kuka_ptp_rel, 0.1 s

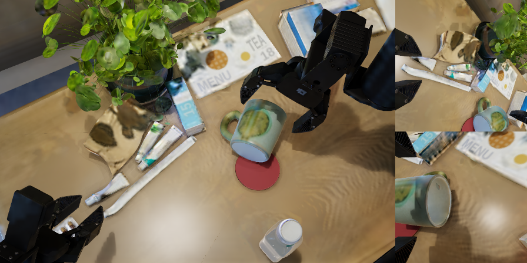R joints -13 -43 20 -95 -146 22 -74, 409 -224 73, 10 37 -92, -76 -57 -31, 108. L joints -45 71 -75 -120 55 27 -5, 401 149 123, 39 -58 -72, -83 -56 0, 38. Camera 161 68 882, 33 -18 -92, -48 -88 0

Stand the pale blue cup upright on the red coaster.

R: PTP_REL {A1 -0.66, A2 0.74, A3 0.85, A4 1.63, A5 0.83, A6 0.60, A7 0.89}
R: GRIP(108.0)
L: GRIP(38.8)
